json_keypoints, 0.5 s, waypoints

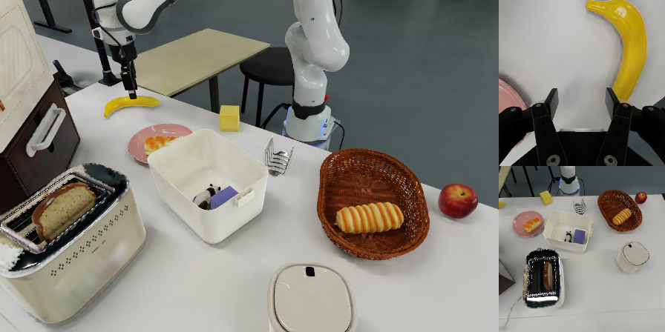R 418 -433 95, 0 1 -100, -68 -73 0, 62. Camera 1011 460 626, -62 -44 -65, -58 81 0
{"arm": {"points": [418.2, -433.8, 215.1, 445.8, -402.7, 95.2, 389.9, -462.9, 94.9]}}

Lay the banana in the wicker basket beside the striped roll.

{"arm": {"points": [390.5, -519.4, 180.5, 417.7, -488.1, 60.7, 362.5, -548.6, 60.3]}}
